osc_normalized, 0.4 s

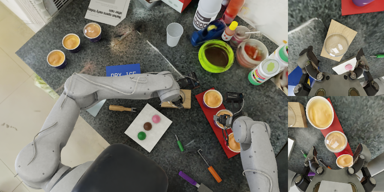R 546 -213 112, 32 20 -93, 53 -85 0, 119. L 520 26 58, 26 -18 -95, -57 -82 0, 120. Camera 182 -13 1174, 22 15 -97, 56 -83 0

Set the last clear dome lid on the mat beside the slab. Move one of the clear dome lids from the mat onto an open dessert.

[-0.001, -0.002, -0.097, 0.001, -0.001, 0.001, -1.00, -0.003, 0.004, -0.070, 0.001, 0.000, 0.000, -0.99]
